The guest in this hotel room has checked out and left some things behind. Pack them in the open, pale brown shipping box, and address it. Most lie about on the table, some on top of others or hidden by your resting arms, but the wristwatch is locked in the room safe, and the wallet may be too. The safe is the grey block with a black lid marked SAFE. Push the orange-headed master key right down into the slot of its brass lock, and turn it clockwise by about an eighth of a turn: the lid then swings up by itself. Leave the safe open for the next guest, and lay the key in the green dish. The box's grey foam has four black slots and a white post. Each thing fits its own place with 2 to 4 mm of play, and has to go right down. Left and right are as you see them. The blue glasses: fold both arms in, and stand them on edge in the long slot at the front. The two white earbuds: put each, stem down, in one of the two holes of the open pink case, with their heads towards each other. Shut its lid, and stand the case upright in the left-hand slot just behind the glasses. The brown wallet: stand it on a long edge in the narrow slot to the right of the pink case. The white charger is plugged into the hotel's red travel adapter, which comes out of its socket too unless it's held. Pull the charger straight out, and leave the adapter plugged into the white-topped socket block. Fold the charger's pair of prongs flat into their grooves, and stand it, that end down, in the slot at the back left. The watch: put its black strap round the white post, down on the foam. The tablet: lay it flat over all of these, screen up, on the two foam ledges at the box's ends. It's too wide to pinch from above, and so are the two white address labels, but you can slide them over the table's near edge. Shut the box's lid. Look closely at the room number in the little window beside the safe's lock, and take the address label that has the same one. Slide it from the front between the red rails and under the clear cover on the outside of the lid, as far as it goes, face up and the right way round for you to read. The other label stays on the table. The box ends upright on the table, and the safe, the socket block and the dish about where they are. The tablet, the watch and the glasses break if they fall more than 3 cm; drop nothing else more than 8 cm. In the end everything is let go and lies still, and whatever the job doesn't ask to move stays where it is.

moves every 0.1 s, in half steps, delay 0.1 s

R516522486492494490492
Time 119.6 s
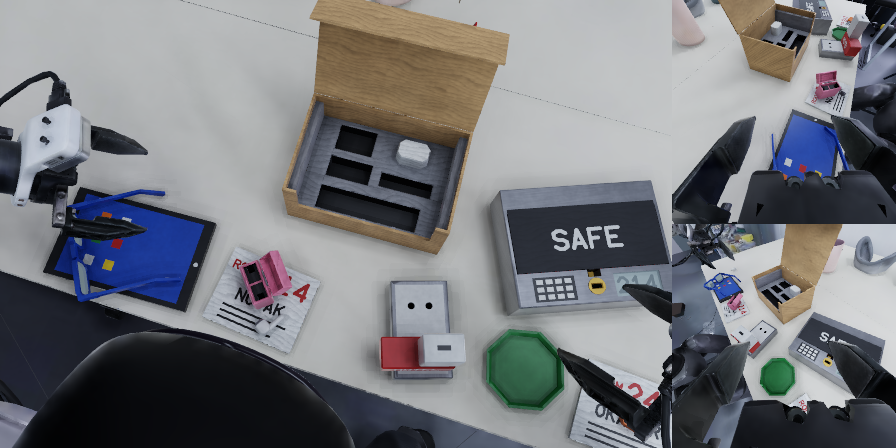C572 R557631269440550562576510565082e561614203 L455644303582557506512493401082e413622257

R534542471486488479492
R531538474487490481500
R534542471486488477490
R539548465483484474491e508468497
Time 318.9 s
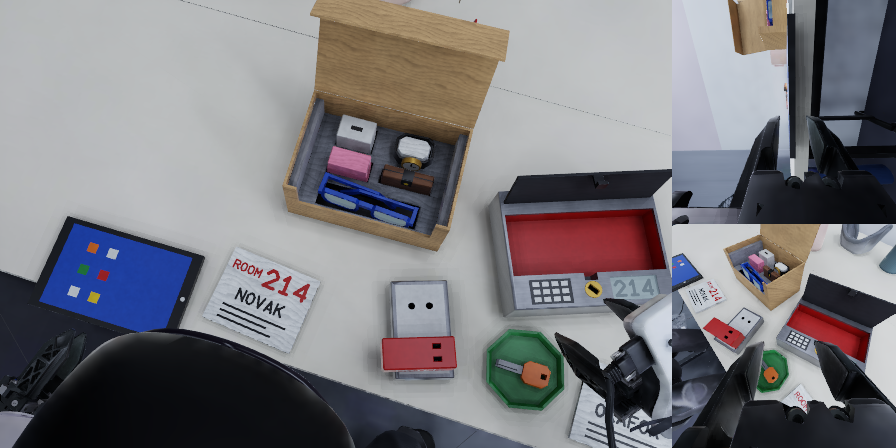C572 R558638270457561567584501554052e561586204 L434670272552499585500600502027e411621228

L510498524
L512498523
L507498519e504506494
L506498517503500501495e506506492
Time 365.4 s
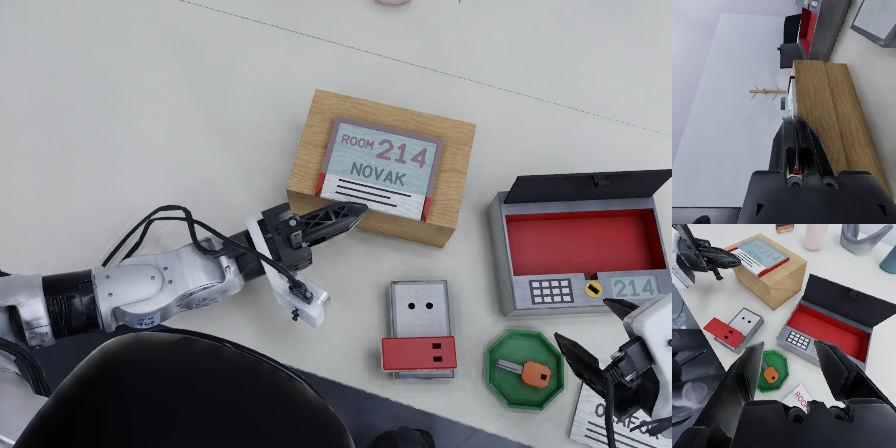C572 R558638270457561566584501554052e561586204 L510648299591503541499600493000e426629267

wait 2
L477496483500498500514
L457494462500498500508
L465492461500500500505
L471484470503502497514
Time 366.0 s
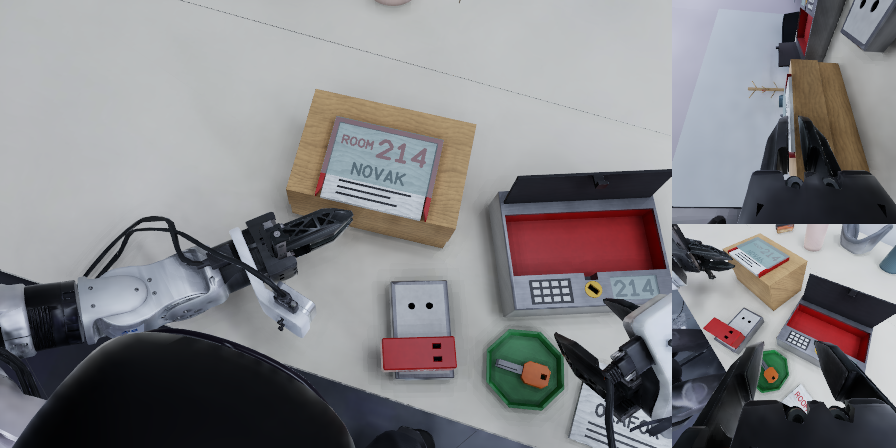C572 R558638270457561566584501554052e561586204 L506648296590505543499600492008e422628265

L465482478503502497516
L458488477500502500509
L478488480
L483490483499502498518
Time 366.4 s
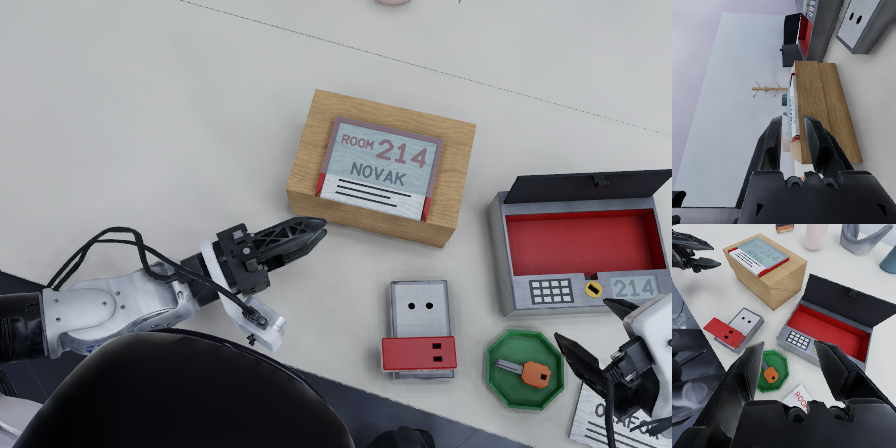C572 R558638270457561566584501554052e561586204 L499645293590504543499600494022e417622262

L481494483499502498518
L478496484498502501510
L482496485
L485496486
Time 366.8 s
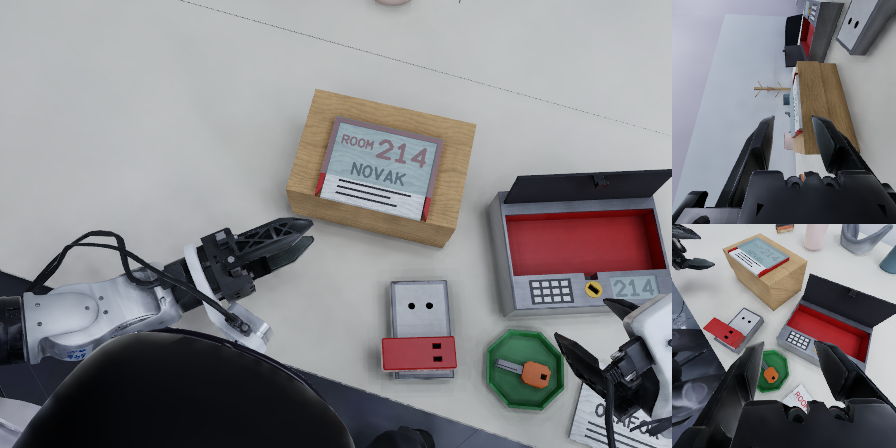C572 R558638270457561566584501554052e561586204 L497644292591503542499600494039e415620261

L485498486
L485498486
L485500486
L490502489
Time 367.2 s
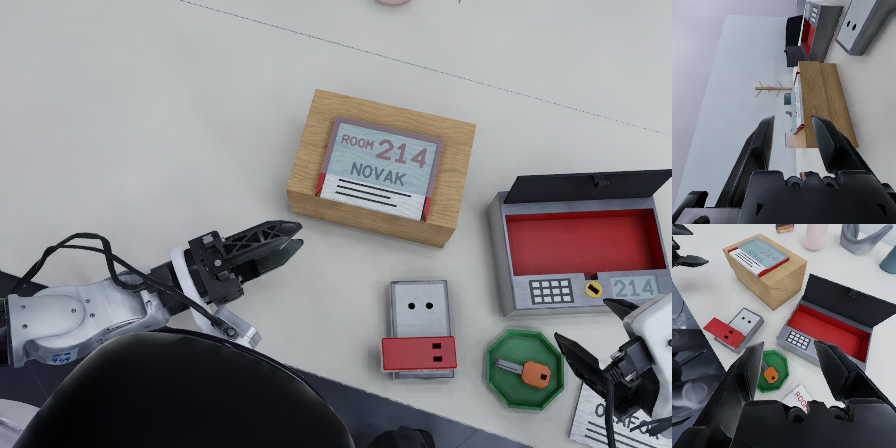C572 R558638270457561566584501554052e561586204 L494643291591503542500600494039e413617260

L495504491
L497504492
L497506492
L497506492
L497506492
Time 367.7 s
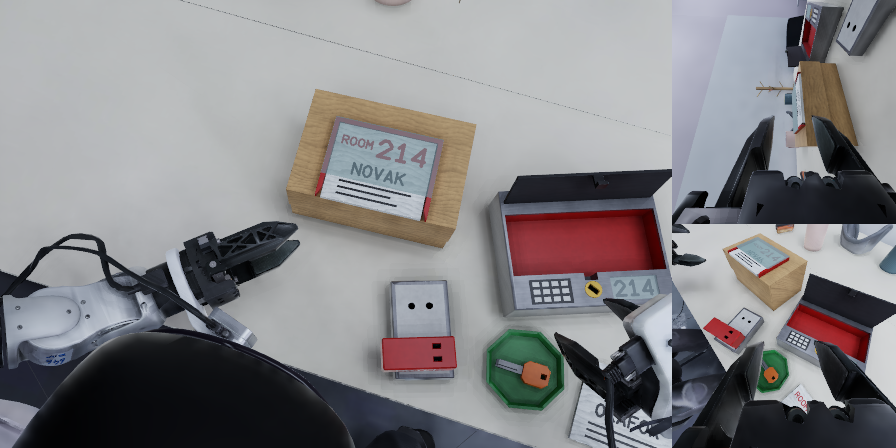C572 R558638270457561566584501554052e561586204 L493643290591502542500600494039e413616260

L498504494
L501504496
L501504496
hold
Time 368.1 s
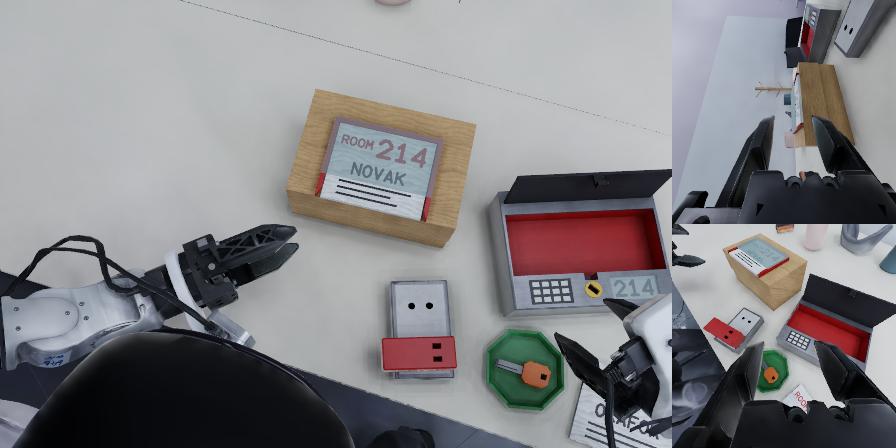C572 R558638270457561566584501554052e561586204 L493643290591503542499600493039e412616260

hold
hold
hold
hold
